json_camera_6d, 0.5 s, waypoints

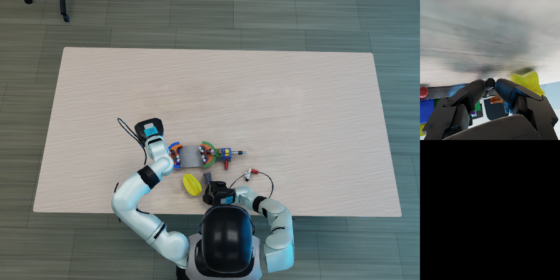R -1 196 1174, -52 -37 77, -82 49 -31, 13, tips -10 73 124, -9 93 122, -47 42 56. L -182 -6 987, -2 30 95, -16 -94 29, 0, tips 8 77 122, 8 83 125, 46 40 54. Camera 1200, 1 -30 -95
{"right": {"position": [-0.001, 0.196, 1.174], "rotation": [0.261, 0.787, 0.558, -0.816, 0.489, -0.308], "gripper": 0.013, "thumb": [-0.010, 0.073, 0.124], "index": [-0.009, 0.093, 0.122], "middle": [-0.047, 0.042, 0.056]}, "left": {"position": [-0.182, -0.006, 0.987], "rotation": [-0.988, 0.142, -0.067, -0.155, -0.944, 0.293], "gripper": 0.000, "thumb": [0.008, 0.077, 0.122], "index": [0.008, 0.083, 0.125], "middle": [0.046, 0.040, 0.054]}}

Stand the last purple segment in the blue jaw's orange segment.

{"right": {"position": [0.008, 0.186, 1.132], "rotation": [0.210, 0.946, 0.248, -0.846, 0.302, -0.438], "gripper": 0.000, "thumb": [-0.010, 0.073, 0.124], "index": [-0.009, 0.093, 0.122], "middle": [-0.047, 0.042, 0.056]}, "left": {"position": [-0.182, -0.006, 0.987], "rotation": [-0.987, 0.146, -0.063, -0.159, -0.943, 0.291], "gripper": 0.000, "thumb": [0.008, 0.077, 0.122], "index": [0.008, 0.084, 0.125], "middle": [0.046, 0.040, 0.054]}}
